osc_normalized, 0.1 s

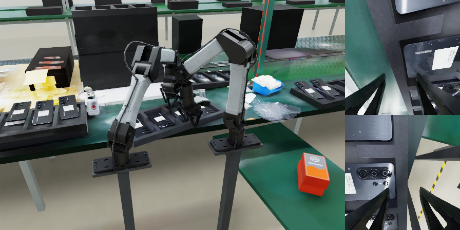R 179 -99 37, 1 -19 -98, -96 -28 4, 63. L 373 -45 39, 0 5 -100, -99 -10 0, 63. Camera -754 239 646, 83 -22 -50, -26 -97 0

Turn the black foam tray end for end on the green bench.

[0.000, 0.000, 0.000, 0.000, 0.000, 0.000, -0.26, 0.000, 0.000, 0.000, 0.000, 0.000, 0.000, -0.26]
